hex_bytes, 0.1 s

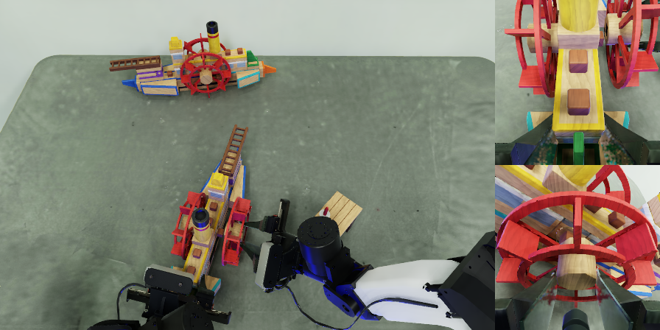R -7 646 290, -77 40 50, 18 -61 77, 31. L -98 651 206, 16 62 77, 97 5 -23, 31. Camera 715, 0 82 57, 100 0 0

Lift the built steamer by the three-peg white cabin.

800800800800800800FFF8387EF7EF7E67B97E3FFF
